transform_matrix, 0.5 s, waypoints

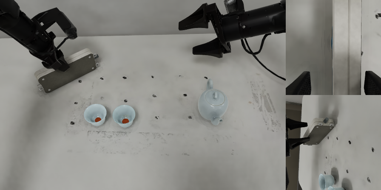R 512 -123 147, 20 87 -45, 12 -48 -87, 100. L 514 228 78, 20 -27 -94, -82 -57 -1, 54. Camera 68 1 533, 58 0 -82, -2 -100 -1
right matrix: 0.972 0.122 0.201 0.512 -0.119 -0.482 0.868 -0.123 0.203 -0.868 -0.454 0.147; gripper: 0.100
left matrix: 0.534 -0.821 0.203 0.514 -0.775 -0.571 -0.270 0.228 0.337 -0.014 -0.941 0.078; gripper: 0.054

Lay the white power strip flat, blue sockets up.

left matrix: 0.540 -0.822 0.181 0.510 -0.778 -0.569 -0.266 0.223 0.322 0.003 -0.947 0.062; gripper: 0.053
